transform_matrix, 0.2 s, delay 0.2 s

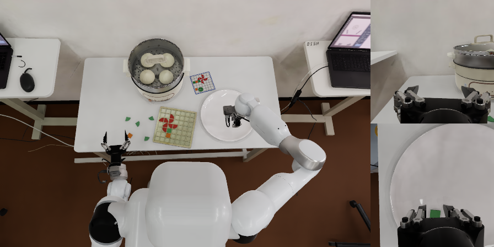R 480 -289 51, 0 0 -100, 100 7 0, 37. L 380 319 194, 97 15 -18, 14 -99 -8, 90. Camera 49 -21 1396, 30 0 -95, 2 -100 1
right matrix: -0.068 0.998 0.003 0.480 0.998 0.068 0.001 -0.289 0.001 0.003 -1.000 0.051; gripper: 0.037
left matrix: 0.188 0.136 0.973 0.380 -0.058 -0.987 0.149 0.319 0.981 -0.084 -0.177 0.194; gripper: 0.090

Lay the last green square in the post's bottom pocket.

right matrix: 0.060 0.998 0.002 0.485 0.998 -0.060 0.000 -0.326 0.000 0.002 -1.000 0.031
